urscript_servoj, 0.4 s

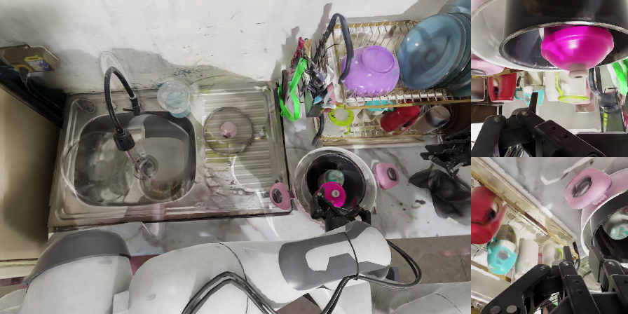R joints 14 -46 -44 -159 -10 132 -64, 361 -497 414, 28 30 -91, -71 70 1, 23. L joints -58 29 -22 -108 93 128 -123, 287 -280 330, 79 -28 -55, 35 93 4, 88. Camera 164 9 1101, 30 -2 -95, -7 -100 0
servoj([0.2414, -0.7952, -0.7652, -2.7671, -0.1669, 2.3079, -1.1095]) # right
rq_move(187) # right
servoj([-1.0201, 0.5130, -0.3757, -1.8882, 1.6272, 2.2271, -2.1506]) # left
rq_move(0) # left

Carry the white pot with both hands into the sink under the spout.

servoj([0.3107, -0.6586, -0.7217, -2.8727, -0.1328, 2.5295, -0.9713]) # right
rq_move(185) # right
servoj([-0.9341, 0.5282, -0.4802, -1.6597, 0.8262, 1.9890, -1.9193]) # left
